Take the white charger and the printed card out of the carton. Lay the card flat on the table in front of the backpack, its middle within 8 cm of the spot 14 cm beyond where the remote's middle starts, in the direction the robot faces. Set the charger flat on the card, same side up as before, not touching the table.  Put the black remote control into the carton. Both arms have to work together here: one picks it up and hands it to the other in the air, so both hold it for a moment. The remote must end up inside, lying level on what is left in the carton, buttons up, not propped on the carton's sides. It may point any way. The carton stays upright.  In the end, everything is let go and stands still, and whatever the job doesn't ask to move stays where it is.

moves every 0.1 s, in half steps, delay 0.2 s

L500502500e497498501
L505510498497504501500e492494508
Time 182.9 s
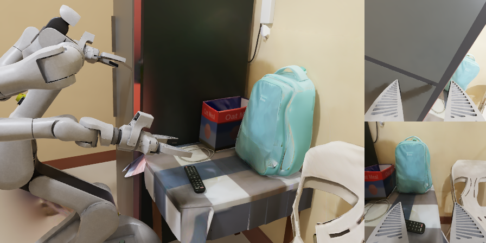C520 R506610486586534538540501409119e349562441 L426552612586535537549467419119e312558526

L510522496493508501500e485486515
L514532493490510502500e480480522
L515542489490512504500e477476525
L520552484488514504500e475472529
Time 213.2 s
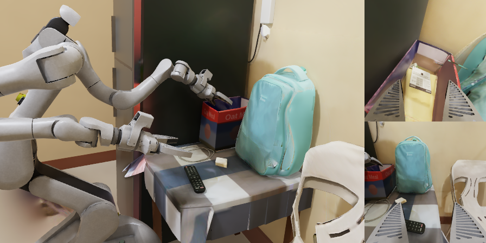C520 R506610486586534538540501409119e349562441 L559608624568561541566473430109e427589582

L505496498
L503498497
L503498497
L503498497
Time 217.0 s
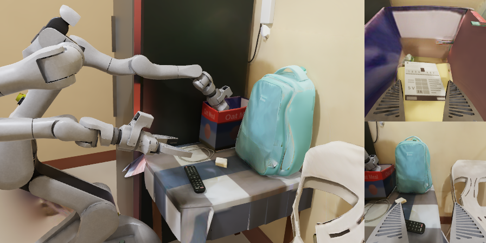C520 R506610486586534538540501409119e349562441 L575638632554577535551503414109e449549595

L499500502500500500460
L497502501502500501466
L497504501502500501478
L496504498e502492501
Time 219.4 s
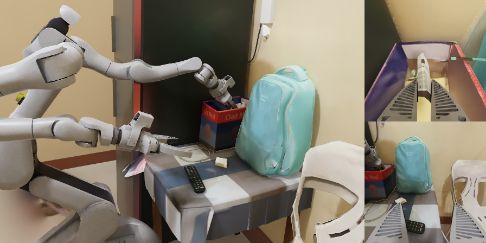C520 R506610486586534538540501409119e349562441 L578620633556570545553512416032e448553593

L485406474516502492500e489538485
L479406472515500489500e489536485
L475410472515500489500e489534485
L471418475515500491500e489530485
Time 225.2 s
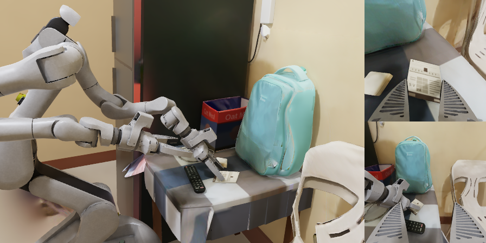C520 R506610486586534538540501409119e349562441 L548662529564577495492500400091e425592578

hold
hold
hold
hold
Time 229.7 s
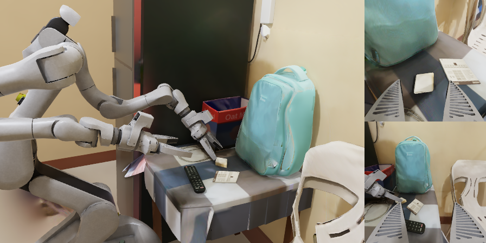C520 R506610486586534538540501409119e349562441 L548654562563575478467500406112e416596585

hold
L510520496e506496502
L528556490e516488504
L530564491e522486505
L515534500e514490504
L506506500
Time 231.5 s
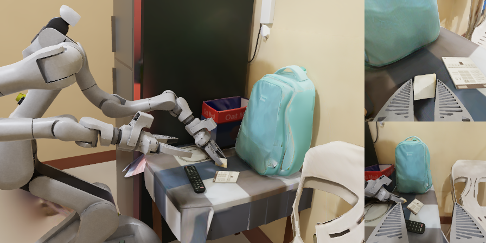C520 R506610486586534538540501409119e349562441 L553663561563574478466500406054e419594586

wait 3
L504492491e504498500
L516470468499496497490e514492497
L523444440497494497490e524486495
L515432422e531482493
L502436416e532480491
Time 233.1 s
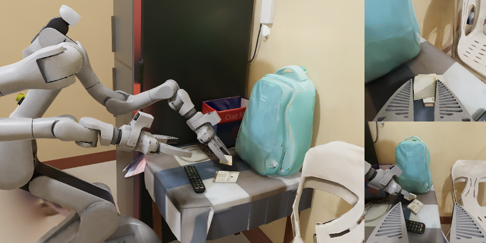C520 R506610486586534538540501409119e349562441 L554647538563575478468500405054e427589583

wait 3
L502528479e497504492
L505578441e498508478
L502588432e498508473
L499548465e497506486
L501510492
L504496495
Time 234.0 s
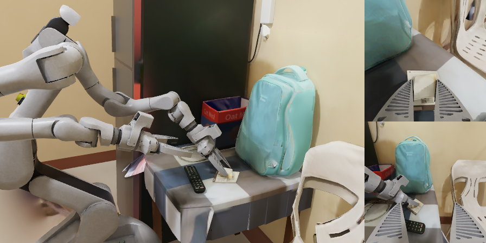C520 R506610486586534538540501409119e349562441 L554660529562575479468500405054e427590580

L503496497
L503496497
L503498497
L502498496
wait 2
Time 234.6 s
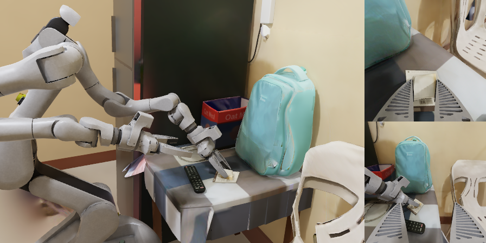C520 R506610486586534538540501409119e349562441 L554661529563575479468500405054e427590580

L502498501498500499540
L502498501498500499540
L500500500500500500535
L498500499500500500508
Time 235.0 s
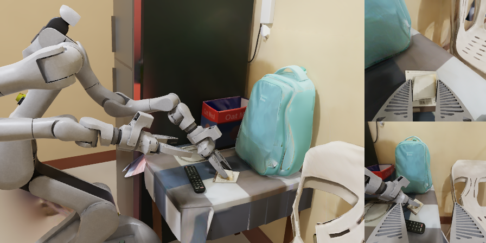C520 R506610486586534538540501409119e349562441 L554661529563575478468500405060e427590580

hold
hold
hold
hold
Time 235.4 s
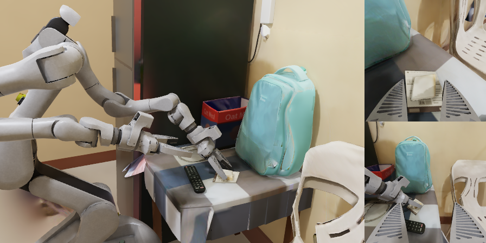C520 R506610486586534538540501409119e349562441 L554661528563575478468500405094e426590580

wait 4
L502496501499500497500e496504500
L506482500497502492500e484512502
L513462501496504483500e470522505
L511442500495506476500e453530509
L504426506494508472500e437536511
L493412512497512466500e424540512
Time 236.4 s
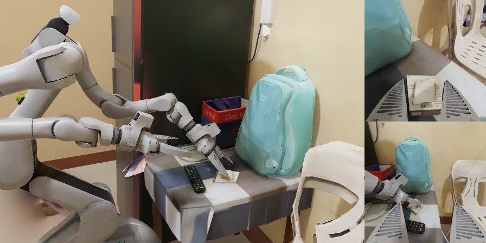C520 R506610486586534538540501409119e349562441 L556655529568569475466500406094e422593581

L476400516502514464500e411540511
L454394518507518462500e400538511
L433390516513520462500e394532510
L412396513520522467500e392524509
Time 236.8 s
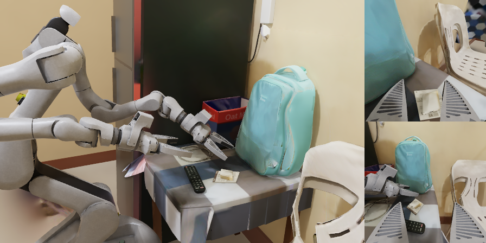C520 R506610486586534538540501409119e349562441 L555638532579553470460507409094e409600583

L399404508527524470500e392516509
L388416504532524474500e395508508
L384434498534522480500e399502508
L388448495535520484500e409496506
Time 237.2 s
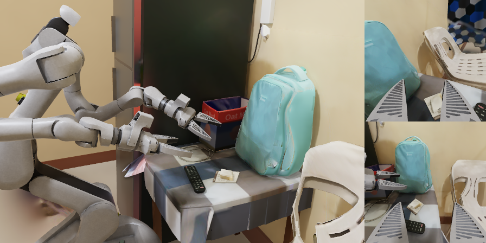C520 R506610486586534538540501409119e349562441 L537612537586536463451535420094e386605585

L397462492533520488500e420492506
L412474492529516493500e436490504
L433486494523510497500e454492502
L460492497514506497500e471494501
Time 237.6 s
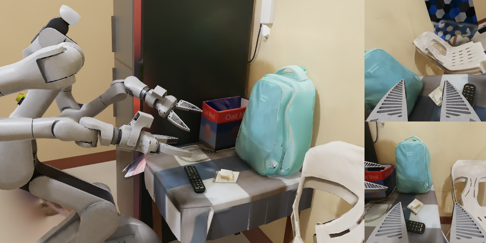C520 R506610486586534538540501409119e349562441 L516601537584536460446558439094e369604587

L486498498505504498500e488498502
hold
hold
hold
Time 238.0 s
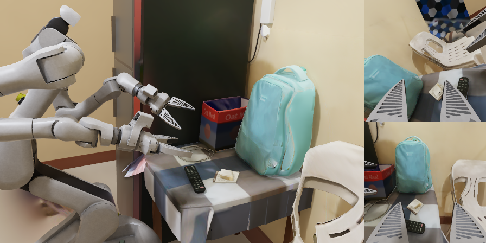C520 R506610486586534538540501409119e349562441 L509600537583538460445564446094e363603587

hold
R499504508498496499500e504504491
R492516529496484500500e516516468
R484532554489468500500e534532438
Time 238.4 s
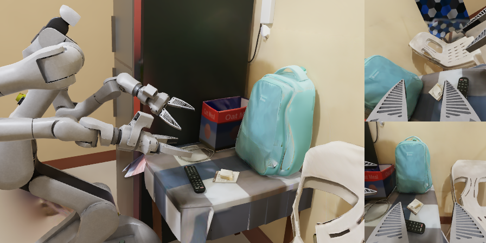C520 R506610486586534539541501409119e350562439 L509600536583538459445564446094e363603587

R479548571485454500500e556544411
R479556571479446498500e581550393
R486556559474442496500e605548388
R500552541470442494500e626542390
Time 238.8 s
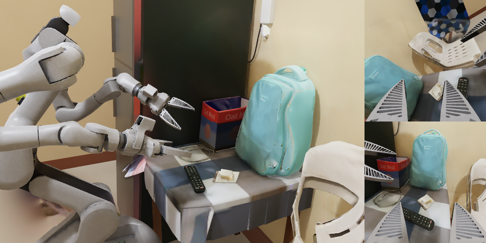C520 R502617497574538555562493422119e358568427 L509600536583538459445564446094e363603587

R517540522467444491500e640530398
R534524507468450489500e645516411
R546508498470460488500e639502430
R551494493472468489500e623492449
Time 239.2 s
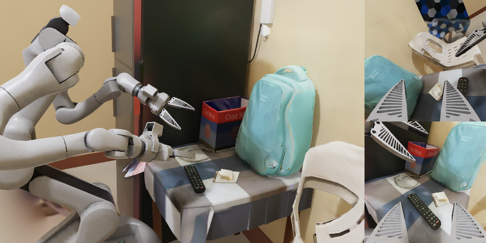C520 R503627503551549571586476455119e382575406 L509600536583538459445564446094e363603587

R544488494478476491500e596490466
R529488497488486493500e560492481
R513494499496494498500e525496493
R502496501
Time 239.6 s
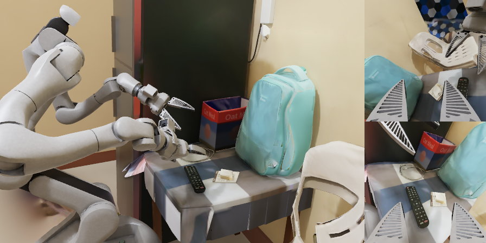C520 R512627501540558571591464478119e404575396 L509600536583538459445564446094e363603587

R502496501
hold
hold
R501502503e504504502
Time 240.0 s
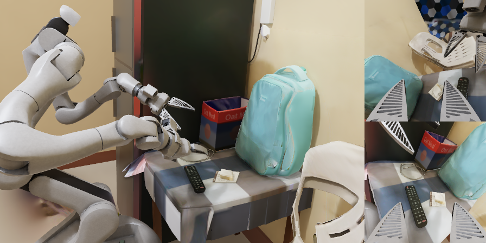C520 R513626501539559571591464480119e407574396 L509600536583538459445564446094e363603587

R503512508501496503500e515512506
R504528517500492506500e531524513
R511538522498488510500e549534518
R514546523497484512500e564538524
R521550524496482514500e575538529
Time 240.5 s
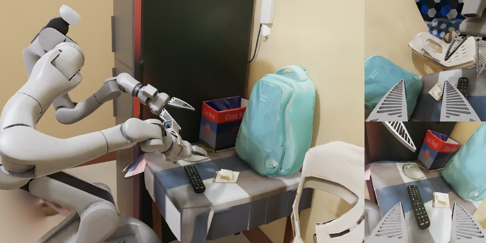C520 R512631503533560572593468484119e411577397 L509600536583538459445564446094e363603587

R522548524495480513500e584534533
R528546516492480514500e592528534
R530542506490480513500e596518535
R537534494486480512500e594510535
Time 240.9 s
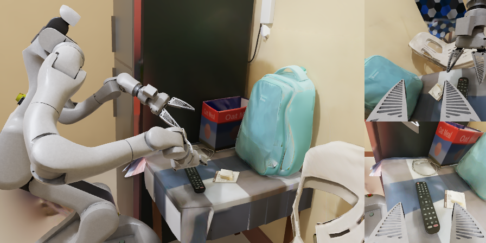C520 R512643508514566574598480498119e425584403 L509600536583538459445564446094e363603587

R537526483485482511500e593500532
R542516476485486509500e585492529
R539510469485488509500e574488524
R535504467486490507500e563486522
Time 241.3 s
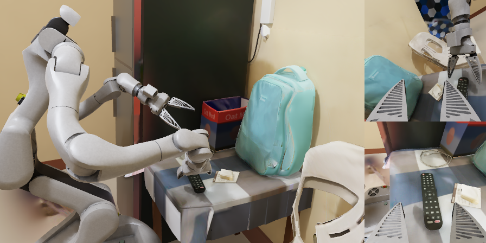C520 R516652506496573568599493513119e443586409 L509600536583538459445564446094e363603587

R531500472490494504500e546488515
R522498483493496501500e527492509
R509500493e512496503
R503500497
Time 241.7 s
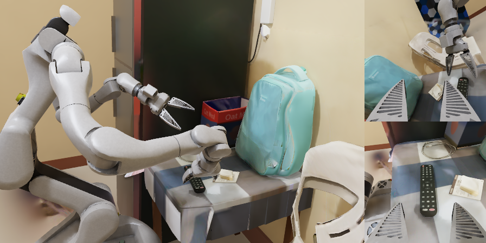C520 R521653500487578561598500520119e453584413 L509600536583538459445564446094e363603587

hold
R498504499
R498504499
R498504499
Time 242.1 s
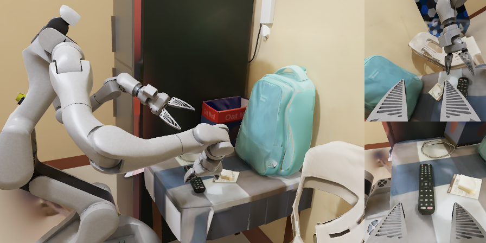C520 R522653500487579560598500520119e455584413 L509600536583538459445564446094e363603587

hold
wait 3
R497522512e498512510
R489560537500498500500e498530532
R489562547503496499500e497534538
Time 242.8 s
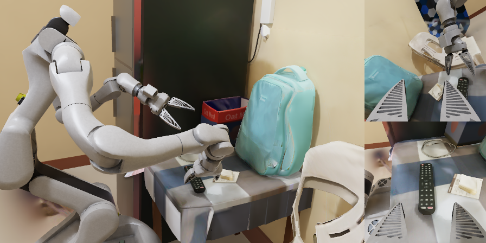C520 R521654500487579560598501521119e455584414 L509600536583538459445564446094e363603587

R498526532e501520524
R505502513
R505498504
R504498502
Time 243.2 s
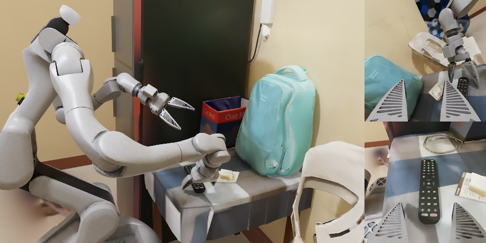C520 R519663506485579560597501523119e454589419 L509600536583538459445564446094e363603587

R504498502
hold
R502500501500500500460
R502500501500500500460
R500500500500500500460
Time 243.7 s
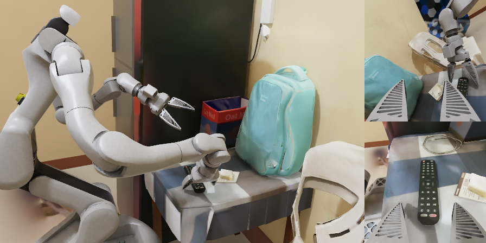C520 R519663506486579560597500523119e454589419 L509600536583538459445564446094e363603587

R500500500500500500460
R500500500500500500460
R498500499500500500460
R498500499500500500460
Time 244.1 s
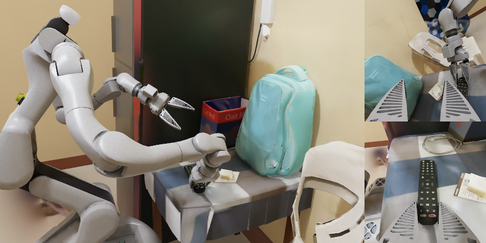C520 R520663506486579560597500523050e454589419 L509600536583538459445564446094e363603587

R500500500500500500460
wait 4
R516478502499496491490e502496496
R555420508502486464490e505488489
R591346516502470434490e507476477
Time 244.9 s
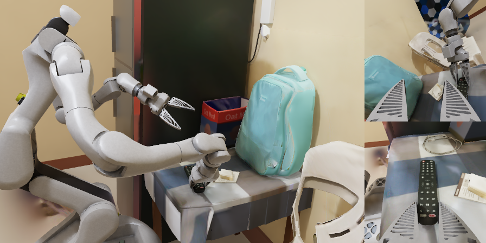C520 R519663506486579560597500523050e454589419 L509600536583538459445564446094e363603587

R592302519496460416490e510468472
R573288517491460412490e509464469
R541316515486466423490e505468472
R513384510488476450490e501478481
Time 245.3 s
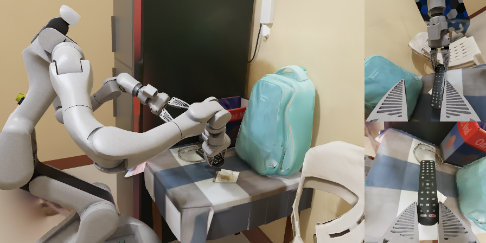C520 R540629508515579559579454542050e456584415 L509600536583538459445564446094e363603587

R498456506495490481490e499492491
R496496500
hold
hold
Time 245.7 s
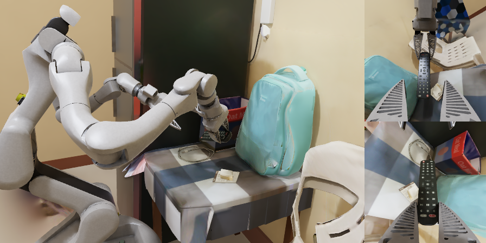C520 R544609510531576557556437554050e457580412 L509600536583538459445564446094e363603587

hold
L514506497e514504497
L550524488497498501500e542510492
L591538475e579516483
L617546462e602514477
L620540446e609508476
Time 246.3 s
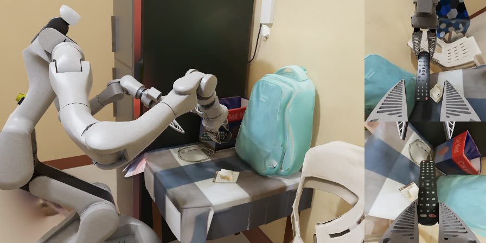C520 R544609510531576557556437554050e457580412 L515604534583538459444562446094e369604586

L603528445503500497500e597500480
L567512463e566498486
L531498487e530498495
L511494500
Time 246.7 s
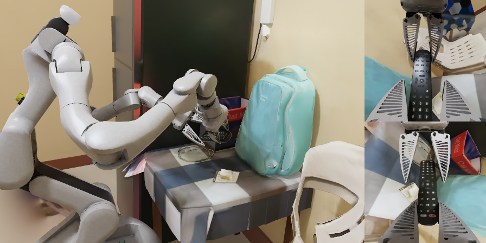C520 R544609510531576557556437554050e457580412 L535614523583539459444563446094e387606582

L504496502
L504498502
L504498502
hold
hold
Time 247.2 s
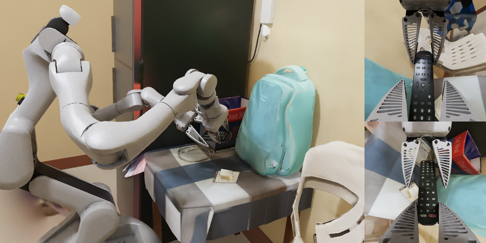C520 R544609510531576557556437554050e457580412 L538613522583538459444563446094e390606581

L500498500500500500460
L500500500500500500460
L500500500500500500460
L500500500500500500460
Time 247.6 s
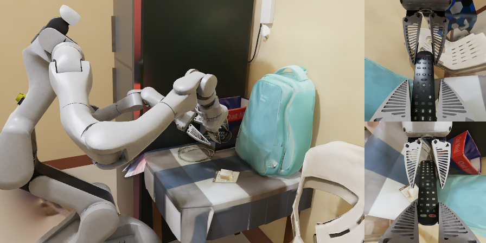C520 R544609509531576557556437554050e457580412 L538613522583538459445564446062e390606581

L500500500500500500460
L498500499500500500460
hold
hold
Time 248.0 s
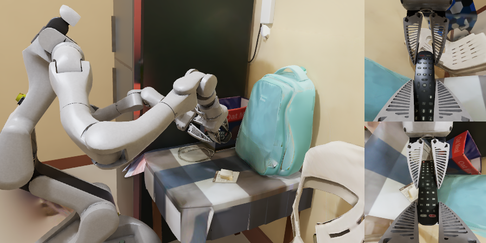C520 R544609509531576557556437554050e457580411 L538613522583538460445564446051e390606581

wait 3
R500500500500500500540
R500500500500500500540
R500500500500500500540
R500500500500500500524
R500500500500500500515
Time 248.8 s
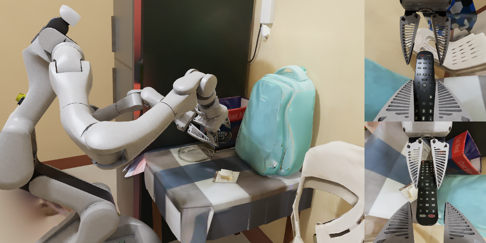C520 R544609510531576557556437554086e457580411 L538613522583538459445564446051e390606581

R500500500500500500506
hold
hold
hold
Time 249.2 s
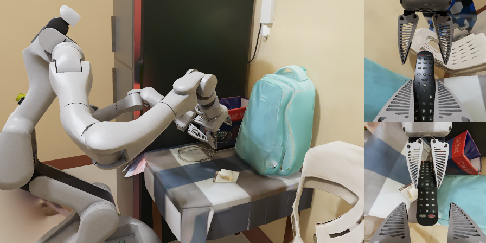C520 R544609510531576557556437554104e457580411 L538613522583538459445564446051e390606581

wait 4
R502498490e496496494
R502488464499502502500e491486481
R496478436e481472466
R491470418498502506500e475458455
R484464418498502506500e477448451
R482452430497498503500e480442455
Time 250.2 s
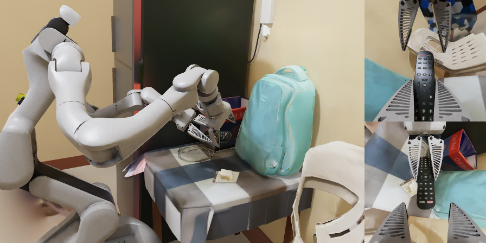C520 R546602500533575557556436552104e455575407 L538613522583538459445564446051e390606581

R476452449497494503500e487444464
R476458469497494501500e491452475
R480478485497494501500e494470484
R486500496e498488495
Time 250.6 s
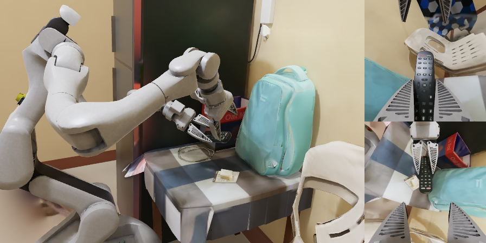C520 R544589487533575557556436552104e452565399 L538613522583538459445564446051e390606581

R492504499
R493504501
R495502502
R495502502
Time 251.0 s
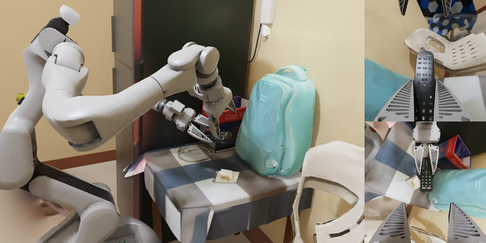C520 R543587486532576557555436554104e451562397 L538613522583538459445564446051e390606581

R495502502
R496502500
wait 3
L508490512498498499490e504500502
L524460542490486498490e509498499
L543422580478472495490e516498494
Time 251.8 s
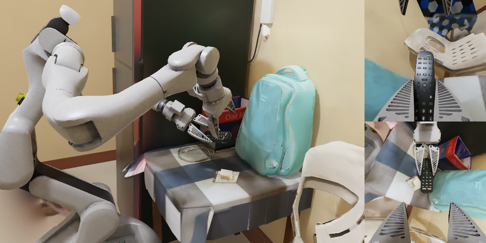C520 R542587486531576557555437554104e451562397 L538613523583538460445564446051e390606581

L551390618469460491490e521498491
L544378646463454491490e524498488
L529382661457452493490e530498486
L510396664454452496490e533496483
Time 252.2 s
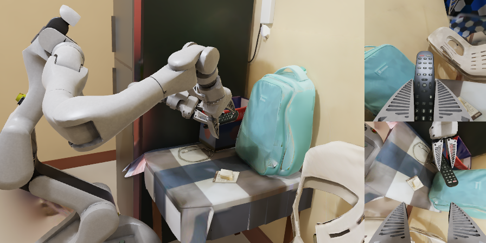C520 R542587486531576557555437554104e451562397 L546597543592529474462554425051e393605580

L490416654453454498490e534496481
L475438635455458499490e531496483
L466460609458466502490e528494484
L466478581466474503490e525494487
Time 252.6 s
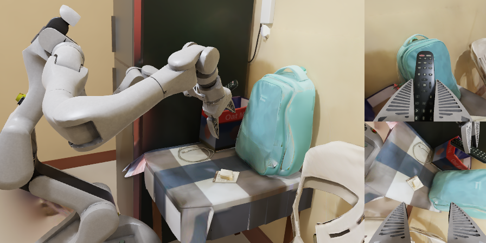C520 R542587486531576557555437554104e451562397 L546579577597523500493526404051e398605577

L472486553475482503490e520496489
L482492527485490500490e511498494
L495494507494496500490e503500497
hold
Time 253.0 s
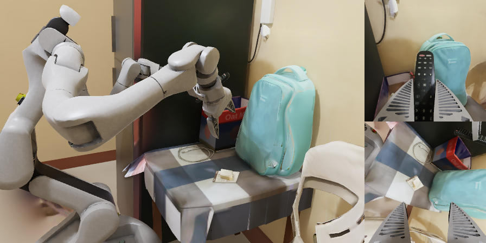C520 R542587486531576557555437554104e451562397 L540575593596527511510505401051e403604575

L501498498
hold
hold
L504498502e503500499
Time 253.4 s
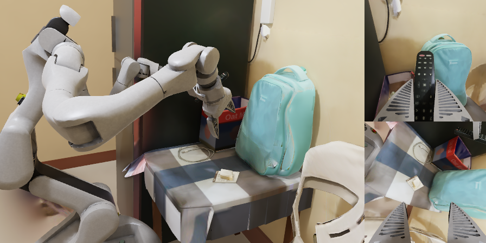C520 R542587486531576557555437554104e451562397 L539575594596527512512503401051e403604575

L514502508500498500490e510496502
L527510518497494501490e519492506
L539512527497492503490e530488510
L547514537496488505490e540482512
L554518542495486507490e548476515
L559522546494486508490e553472518
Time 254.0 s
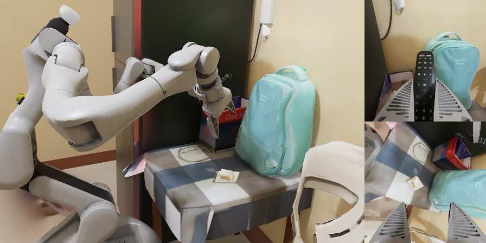C520 R542587486531576557555437554104e451562397 L544577597595529515515502401051e406603576

L560524549494484510490e556468517
L558524548491484511490e558462517
L554526546491482511490e558458517
L549524544492482514490e558456517
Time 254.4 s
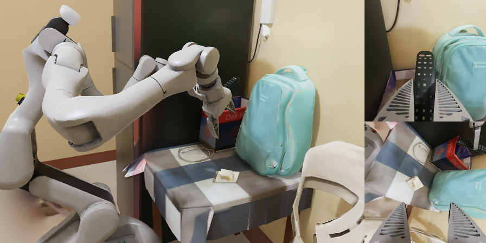C520 R542587486531576557555437554104e451562397 L557583608590536525528498404051e417596579

L544522540492484514490e558452517
L538520533489484515490e554448516
L530520527489484515490e552448515
L522514520491486516490e548448514
